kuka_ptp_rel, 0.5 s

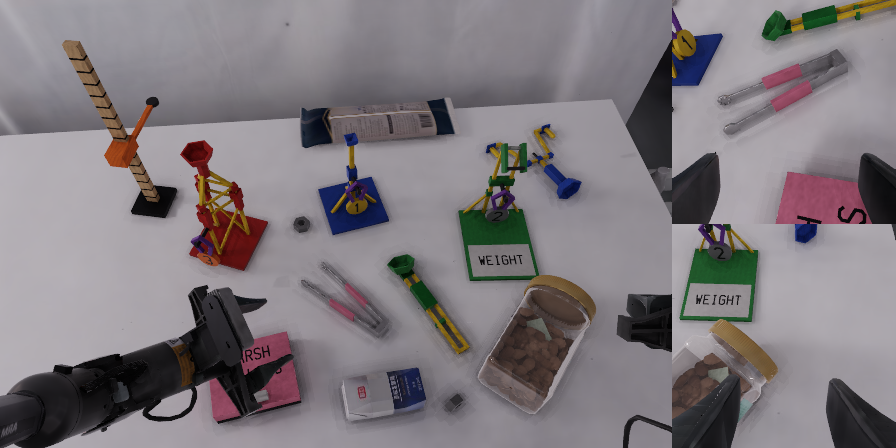R joints -23 52 -32 33 40 -44, 244 -333 181, 69 2 -72, -3 -100 -5, 46. L joints -17 91 -22 58 -40 -12, 278 105 84, 50 -67 -56, -87 -41 -28, 70. Camera 3 5 707, 58 1 -82, -4 -100 -4

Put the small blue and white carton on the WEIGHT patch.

R: PTP_REL {A1 -7.59, A2 -4.89, A3 1.73, A4 8.05, A5 5.10, A6 -12.35}
R: GRIP(46.0)
L: PTP_REL {A1 -9.36, A2 12.85, A3 -3.53, A4 3.44, A5 -9.37, A6 -3.70}
L: GRIP(71.4)
